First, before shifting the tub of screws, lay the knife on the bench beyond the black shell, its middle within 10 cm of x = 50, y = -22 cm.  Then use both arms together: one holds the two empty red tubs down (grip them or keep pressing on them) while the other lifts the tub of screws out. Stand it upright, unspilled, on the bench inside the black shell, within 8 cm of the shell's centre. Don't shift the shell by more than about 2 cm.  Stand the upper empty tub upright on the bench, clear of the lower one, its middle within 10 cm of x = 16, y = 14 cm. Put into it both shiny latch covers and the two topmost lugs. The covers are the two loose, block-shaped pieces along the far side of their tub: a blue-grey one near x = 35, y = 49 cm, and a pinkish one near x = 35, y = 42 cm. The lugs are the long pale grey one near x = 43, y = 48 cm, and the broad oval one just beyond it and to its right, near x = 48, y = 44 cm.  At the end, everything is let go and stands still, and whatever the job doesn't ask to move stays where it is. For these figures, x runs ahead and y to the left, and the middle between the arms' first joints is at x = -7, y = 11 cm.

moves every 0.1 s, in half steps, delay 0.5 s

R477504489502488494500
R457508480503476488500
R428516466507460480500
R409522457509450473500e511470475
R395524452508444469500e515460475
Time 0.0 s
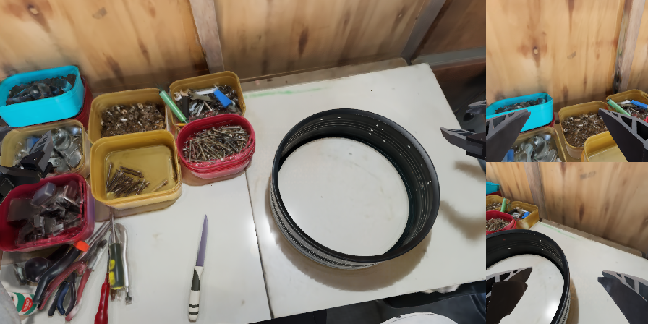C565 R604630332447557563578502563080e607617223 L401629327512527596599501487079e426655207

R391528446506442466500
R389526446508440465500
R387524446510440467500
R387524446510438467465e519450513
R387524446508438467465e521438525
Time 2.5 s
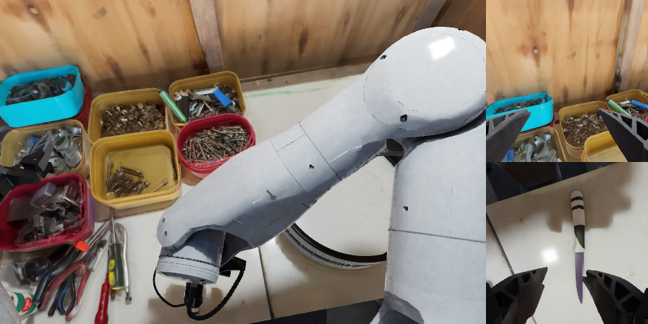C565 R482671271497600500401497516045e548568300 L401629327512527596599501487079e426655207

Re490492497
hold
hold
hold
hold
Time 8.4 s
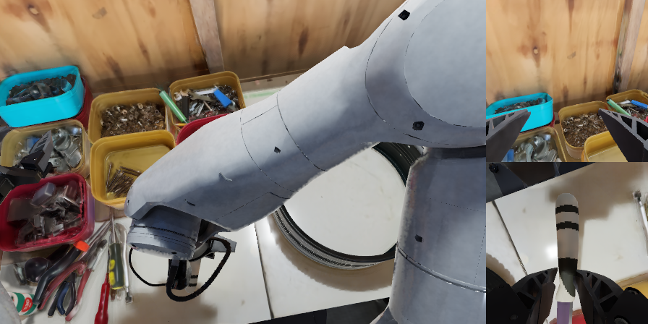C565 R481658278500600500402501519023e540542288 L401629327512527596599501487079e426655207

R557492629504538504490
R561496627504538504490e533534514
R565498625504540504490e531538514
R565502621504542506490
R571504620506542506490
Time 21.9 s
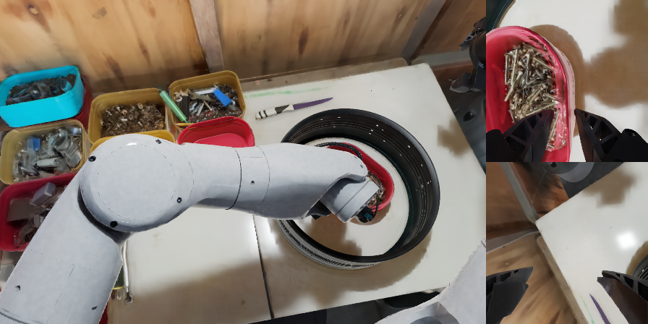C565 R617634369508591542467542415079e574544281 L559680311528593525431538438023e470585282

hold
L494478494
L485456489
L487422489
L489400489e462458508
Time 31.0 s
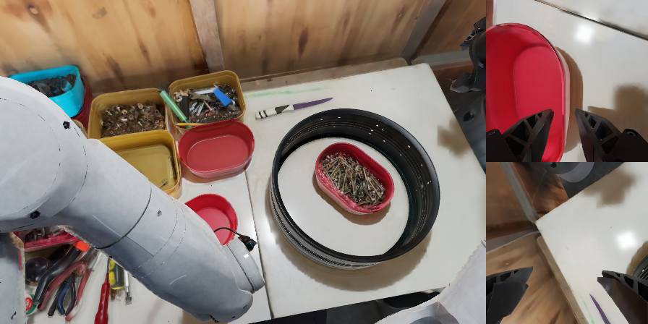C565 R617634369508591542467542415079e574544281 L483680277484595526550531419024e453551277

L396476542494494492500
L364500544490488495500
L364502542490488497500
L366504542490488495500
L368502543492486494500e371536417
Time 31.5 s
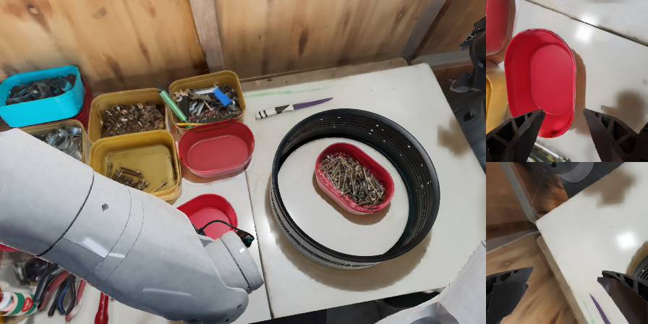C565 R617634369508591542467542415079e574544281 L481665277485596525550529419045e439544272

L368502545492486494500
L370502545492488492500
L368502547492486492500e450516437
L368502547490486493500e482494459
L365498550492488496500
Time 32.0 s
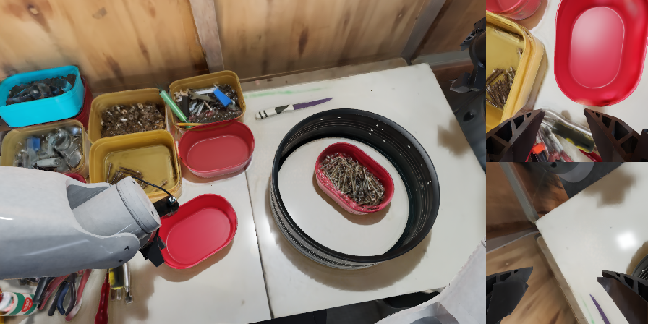C565 R617634369508591542467542415079e574544281 L453663287489598518555521419045e406544259

L365498550492488496500
L367500549492488494500
L363500550492488494500
L380522541494490496500
L396544536494492498500
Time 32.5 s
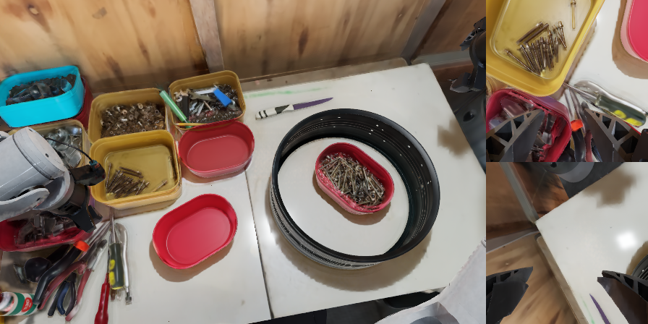C565 R617634369508591542467542415079e574544281 L418663300495600508563510423045e388551242

L441558515494494498500
L472558506
L498534498
L500512498
hold
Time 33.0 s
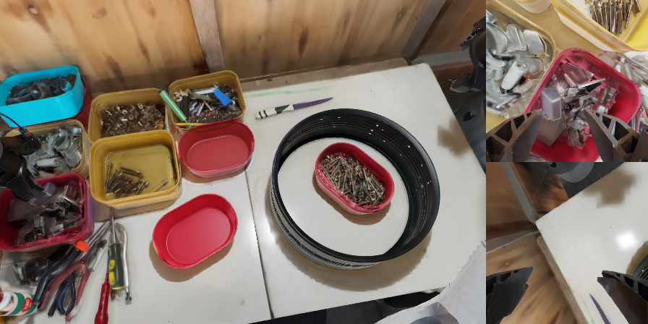C565 R617634369508591542467542415079e574544281 L390664311500600503569502427045e388553245

hold
hold
L500506500
L500510500500504500500
L500510498
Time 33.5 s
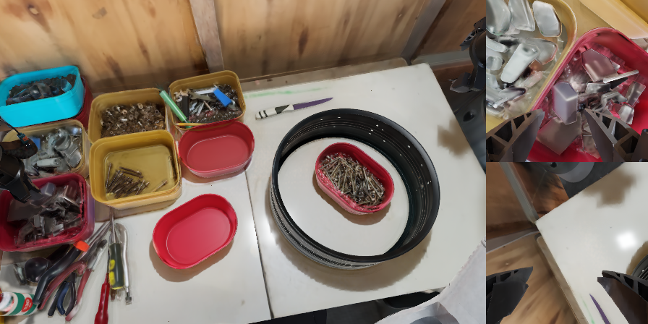C565 R617634369508591542467542415079e574544281 L382674313500600500571500429045e388559251

L498510498
L496512498
L496512498500502500500
L498512498
L498512498
L500512500
L500512500
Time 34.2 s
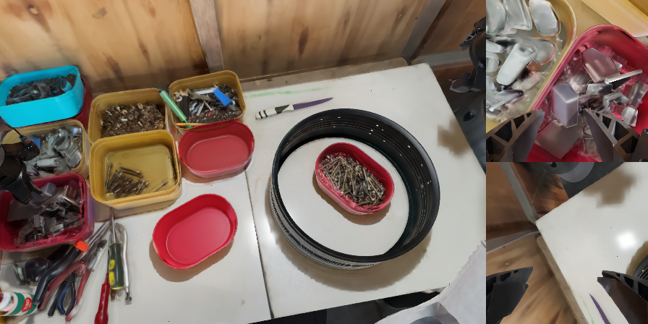C565 R617634369508591542467542415079e574544281 L382676313500600500569500428045e388561252

L500512500
L500510500
L500510500
L502512500
L502510500
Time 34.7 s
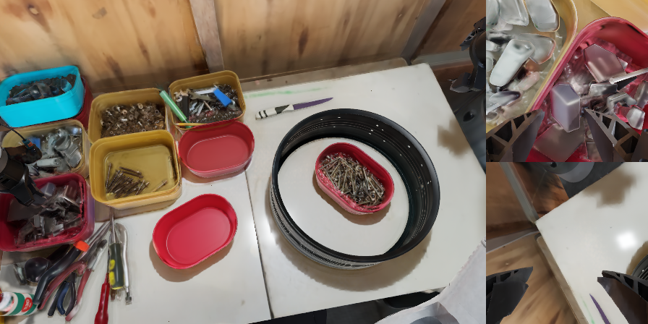C565 R617634369508591542467542415079e574544281 L382679313500600500569500427045e388562253

L502506500500502500460
L500502502500502500460
L500502500500500502467
L500502500500500502467
L500500500500500500467
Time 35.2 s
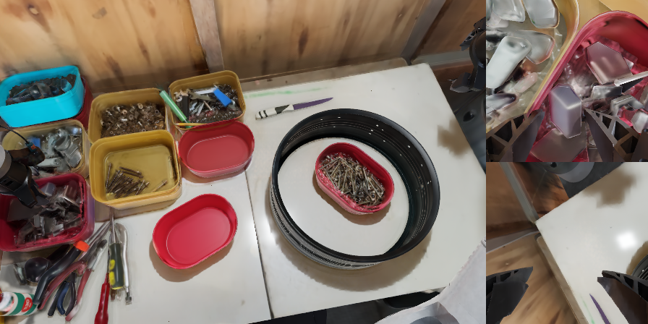C565 R617634369508591542467542415079e574544281 L382682313500600500569500428045e388564254

hold
hold
hold
hold
hold
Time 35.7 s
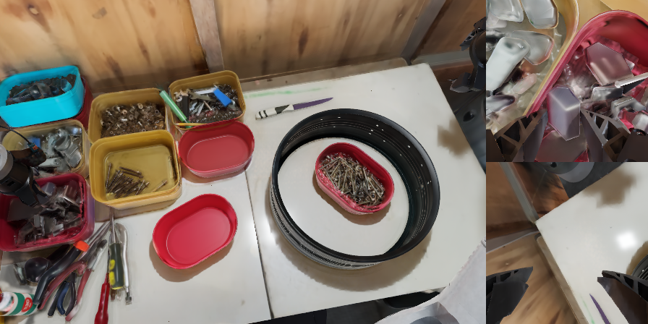C565 R617634369508591542467542415079e574544281 L382682313500600500569500427034e388564254

hold
hold
hold
L498474500
L500448500
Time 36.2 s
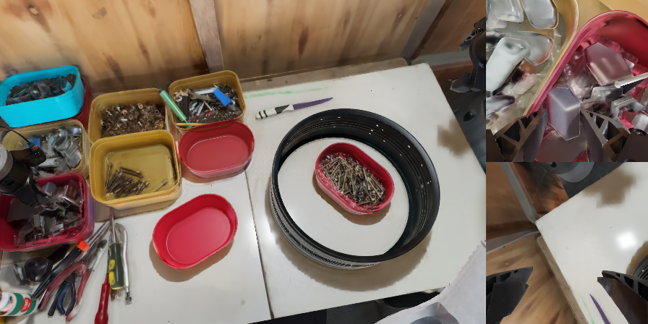C565 R617634369508591542467542415079e574544281 L382682313500600500569500427034e388564254

L520416499
L538400494500502500490
L582426489502508500490
L615460484502510500490e497480474
L641486474500512498490e495496490
L641494480502512498490
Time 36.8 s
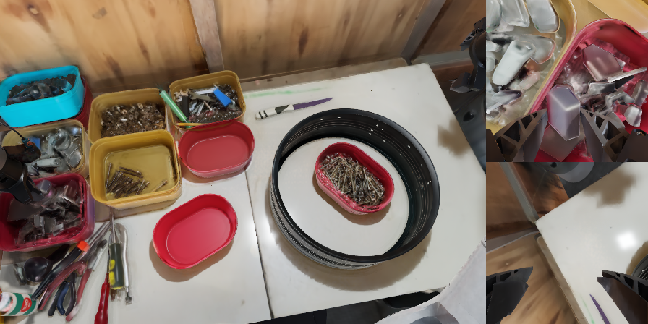C565 R617634369508591542467542415079e574544281 L382676313500600500569500427034e388560252

L641498476500512498490
L641498474498514498490
L641498474498514498490
L639500476500512498490
L639500474500512500490e563482557
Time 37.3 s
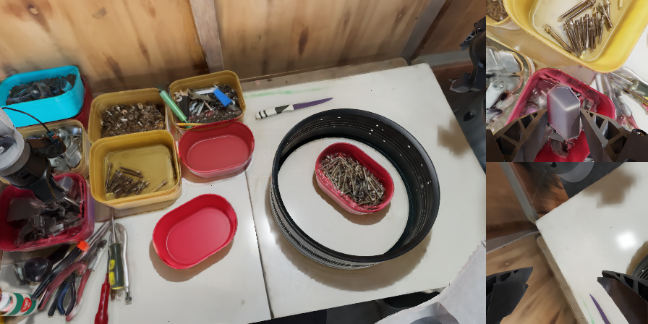C565 R617634369508591542467542415079e574544281 L406664309499600501565501424034e389553247

L637500472500514500490e582472562
L633498475500514502490
L633498477500512500490
L627522477500512500490
L615546482500510500490e613508558
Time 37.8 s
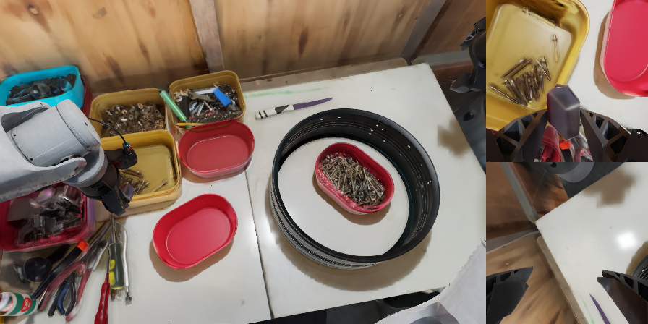C565 R617634369508591542467542415079e574544281 L440663304500600500559500419034e396553256

L571586484498508500490e587536555
L528612494
L502608494
L500586494
L498558498
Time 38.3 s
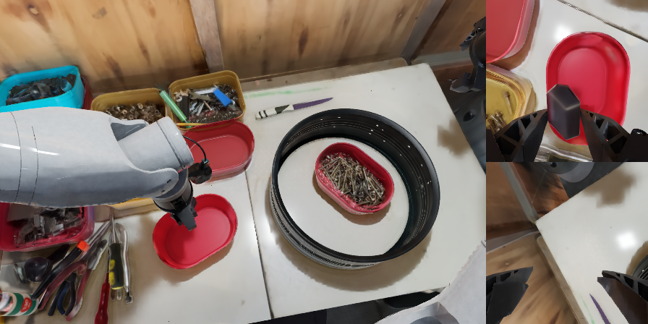C565 R617634369508591542467542415079e574544281 L473666298500600500551500414034e418550271

L498540496
L498520500500500500514
L500508498500500500513
L500500500500500500511
hold
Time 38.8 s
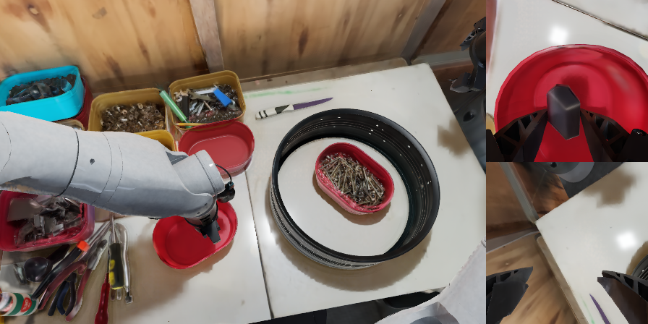C565 R617634369508591542467542415079e574544281 L479687297500600500549500413034e430562281

hold
hold
L500474500
L500448500
L502412502
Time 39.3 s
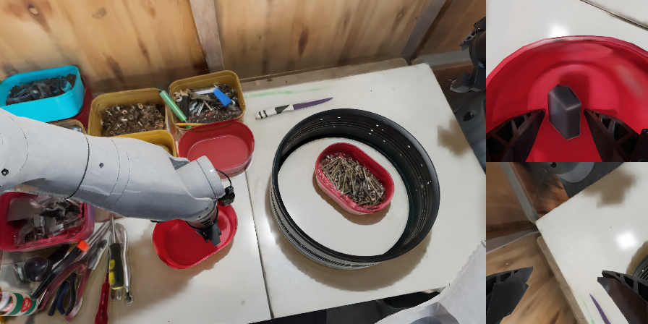C565 R617634369508591542467542415079e574544281 L479693297500600500549500413045e431565282

L502390502
L481384511502492498500
L455390517504486498500
L413432523504474500500
L387472526502464500500e435472448
L369498525498460502500e439486453
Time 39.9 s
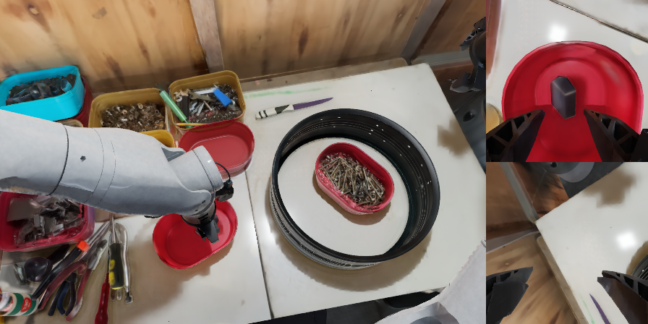C565 R617634369508591542467542415079e574544281 L479681296499600499549499413045e428558278

L367500529500460502500
L366500532500460500500
L367498529500460500500
L367500529500460500500e462500464
L367500529502460500500e474500471
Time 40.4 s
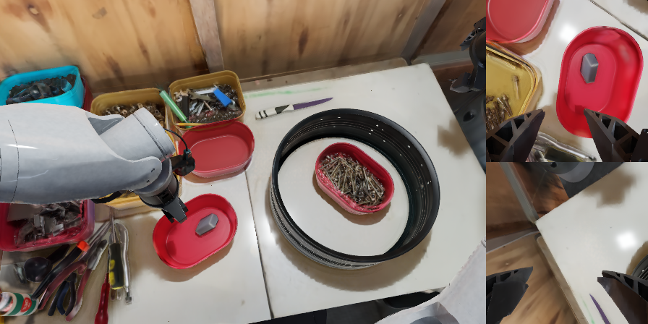C565 R617634369508591542467542415079e574544281 L460663301500600500566500425045e414545265

L364498532502460502500
L366498532500460502500
L385520526500466502500
L403544521500470502500
L444556509500484500500e506524530
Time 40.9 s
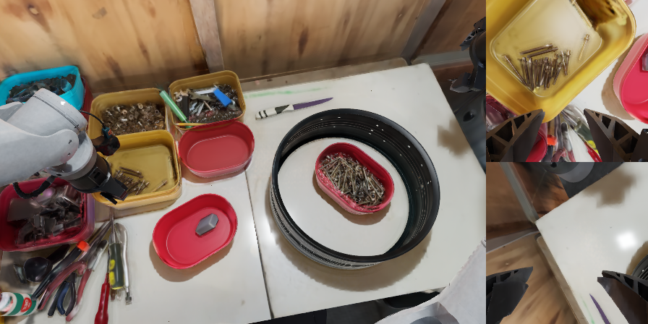C565 R617634369508591542467542415079e574544281 L428663308501600499587499451045e401546256

L476554503500492500500e514518533
L492532496
L496512496
hold
hold
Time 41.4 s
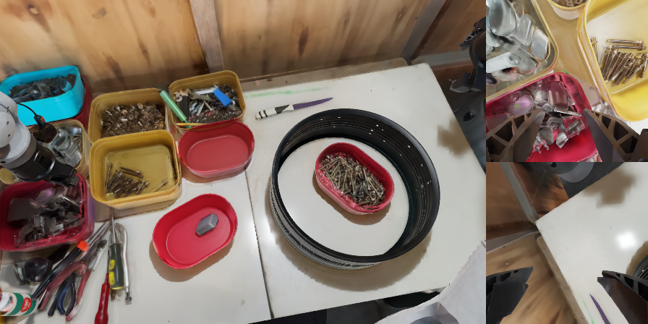C565 R617634369508591542467542415079e574544281 L401668314500600501598500478045e395551254

hold
L500506500
L500510500
L500512500
L500512502
L500512502e515498515
L500510500e517496515
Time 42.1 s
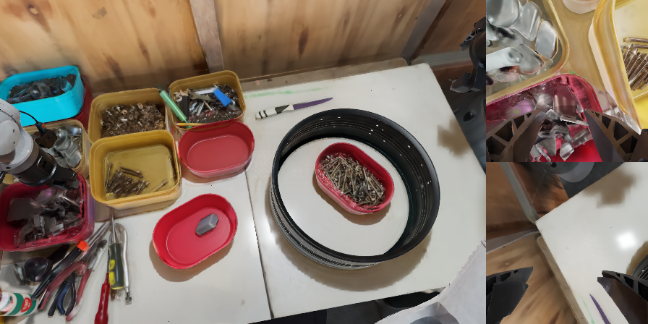C565 R617634369508591542467542415079e574544281 L399674314500600500598500481045e397553257

L496512498
L498514498
L500512498
L500512500
L500512502
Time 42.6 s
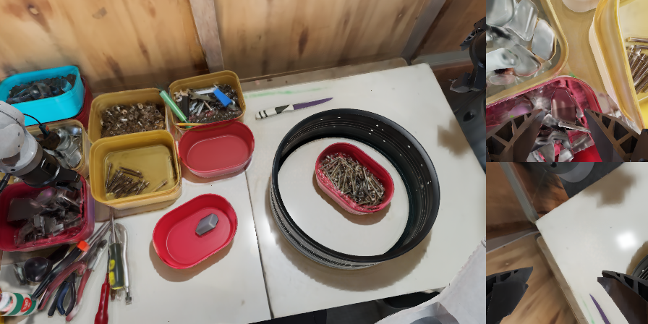C565 R617634369508591542467542415079e574544281 L399676315500600500598500480045e398554259

L502512502
L502510502
L502512500
L500510500
L500506500500500500460
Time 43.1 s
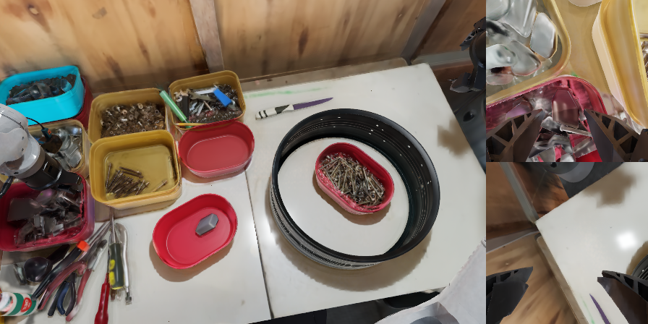C565 R617634369508591542467542415079e574544281 L399679314500600500598500481045e399555261

L500502502500500500460e508498508
L500500502500500500469e508498508
L500500500500500500470
L500500500500500500470
hold
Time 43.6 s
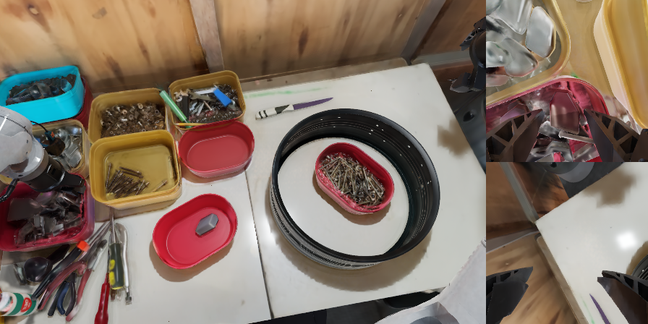C565 R617634369508591542467542415079e574544281 L399682314500600500598500481038e399557262

hold
L500474500
L500448500
L518416497502506500490
L535400488500514500490
L579428474500530500490
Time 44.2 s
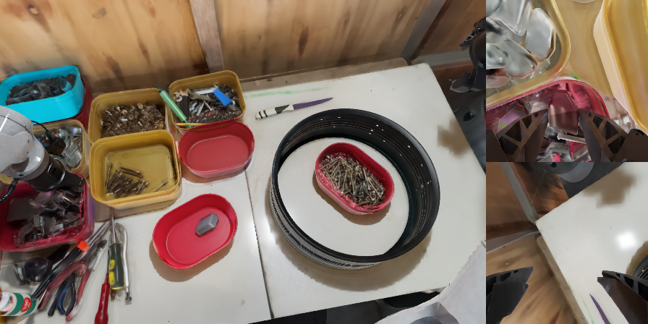C565 R617634369508591542467542415079e574544281 L399682314500600500598500481031e400555262

L610464464502540500490
L631488451500546498490
L629494451500548500490
L631498451500548500490
L631500451500548500490
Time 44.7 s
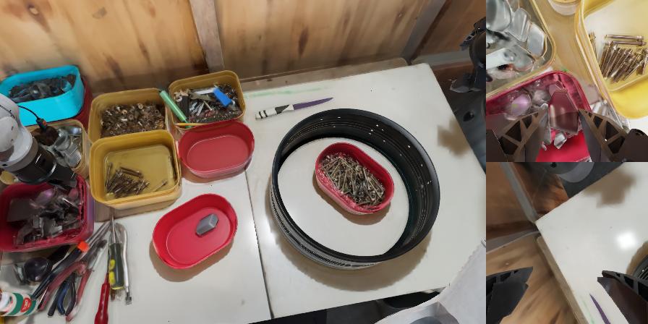C565 R617634369508591542467542415079e574544281 L404666312500600500596500474031e402546257

L629500451500548500490
L629500451498548500490
L621524451498544498490
L614548456500540498490e549536559
L570588466498526500490e534568574
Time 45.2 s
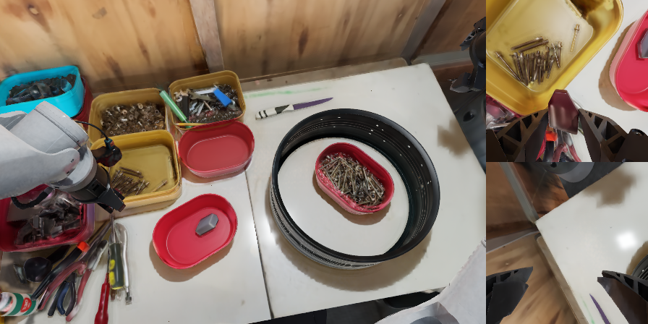C565 R617634369508591542467542415079e574544281 L435663301500600500579501439031e411538256

L537614480496512498490
L509608489
L502588494
L500560498
L498542498e495542518
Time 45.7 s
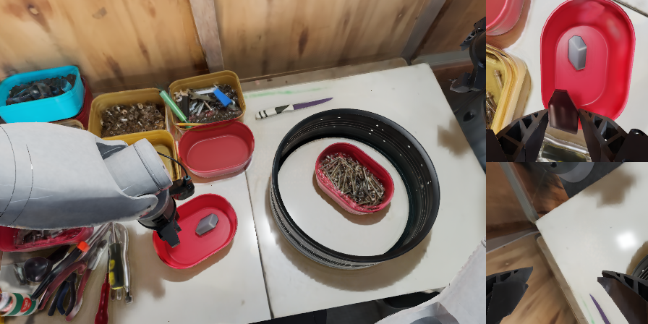C565 R617634369508591542467542415079e574544281 L464670291500600501552502414031e424540266

L498520500500500500514e490524509
L502508498500500500509
L502500502502500500507
hold
hold
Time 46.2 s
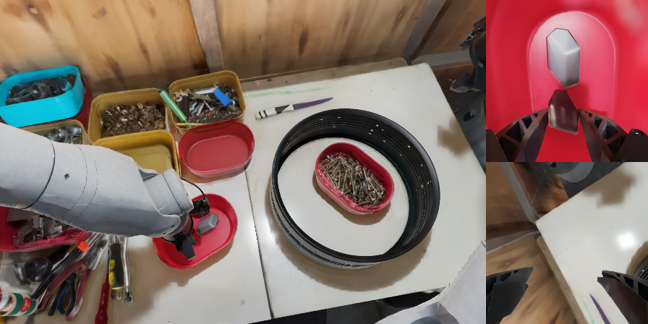C565 R617634369508591542467542415079e574544281 L467691289500600500549500413031e428556278

hold
hold
L502476500
L502450500
L500416502
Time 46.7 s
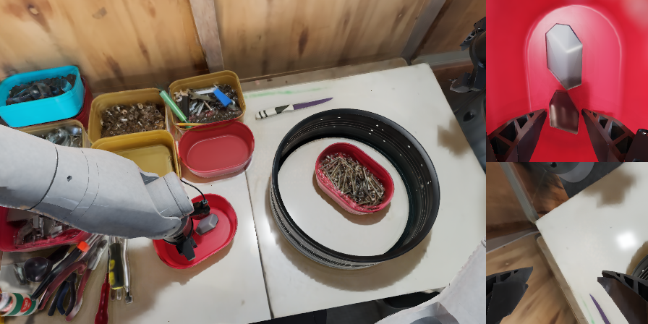C565 R617634369508591542467542415079e574544281 L466693289500600500549500413040e427558278

L500394502
L483386515502504500500e448432435
L463388526502508500500e438442425
L428430546502512498500
L399470560504516500500
L379496561500514502500
L379500561500516500500
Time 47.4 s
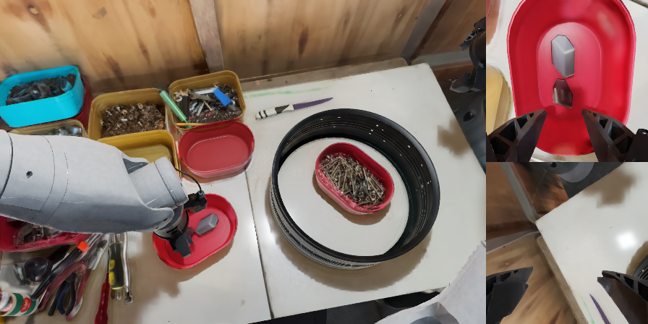C565 R617634369508591542467542415079e574544281 L466675289500600499548499413040e423547271

L377500563500516500500
L377500561500514502500
L377500563502514502500
L377502561502516502500e470530500
L375502559500516502500e468538504
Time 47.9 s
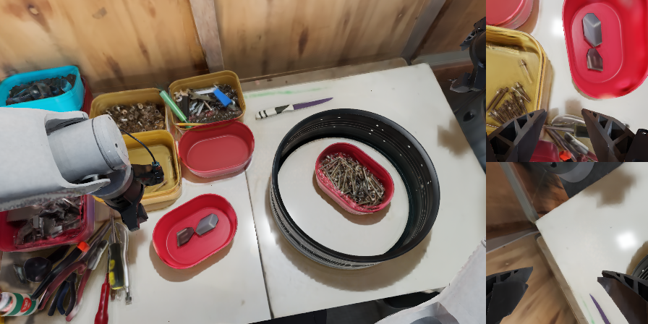C565 R617634369508591542467542415079e574544281 L445663301501600500534500406040e408542259

L379502561500516502500
L377502563500516502500
L377502561500516502500
L387514552500514502500e483564525
L400526546500512502500e485572527
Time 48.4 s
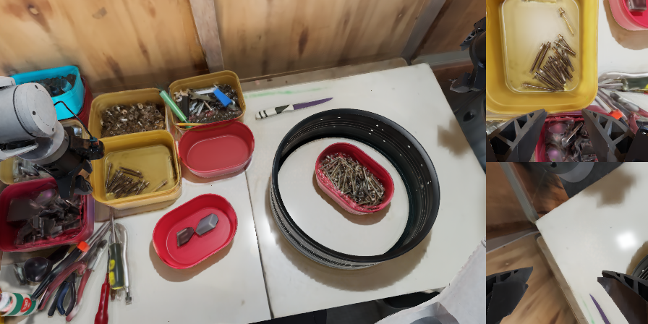C565 R617634369508591542467542415079e574544281 L416663316501600500518500402040e402546257

L444542529500506500500
L475548513
L494532502
L496510500
hold
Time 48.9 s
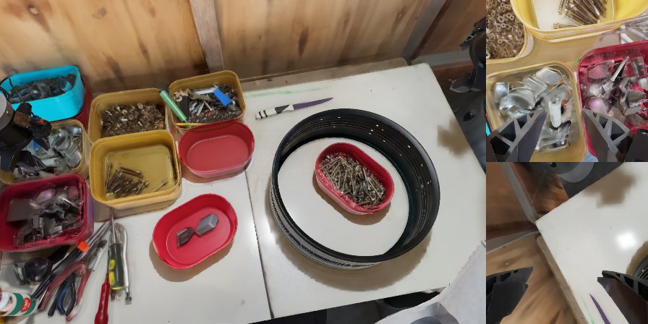C565 R617634369508591542467542415079e574544281 L388664330500600500501500400040e399557262

hold
hold
L500506502
L500510502
L502514500500502500500
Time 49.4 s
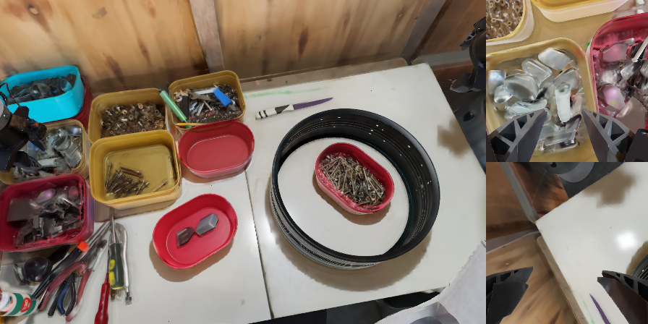C565 R617634369508591542467542415079e574544281 L382671332501600500500500400040e398566266

L500508500
L500510500
L500512502
L500514500
L500508500
L500510500
L500512502
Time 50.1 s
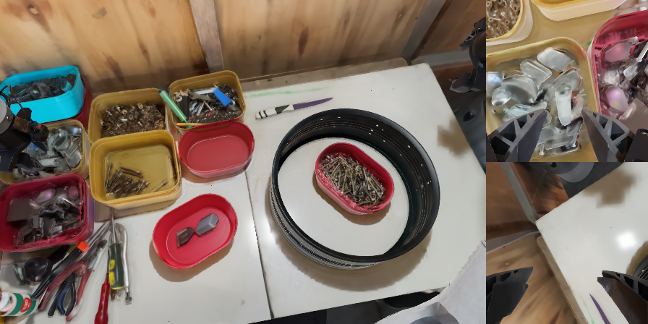C565 R617634369508591542467542415079e574544281 L383673333500600500499500400040e398567266

L500514500
L500508500
L500510500
L500512500
L500514500
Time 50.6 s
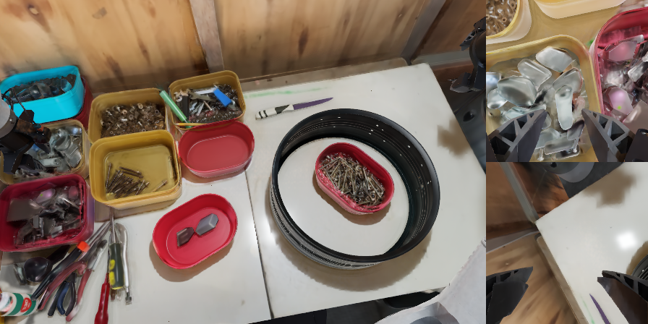C565 R617634369508591542467542415079e574544281 L383676333500600500499500400040e398568267

L500508500500500500460
L502504500500500500460
L502502500500500500474
L500502500500500500482
L500500500500500500482
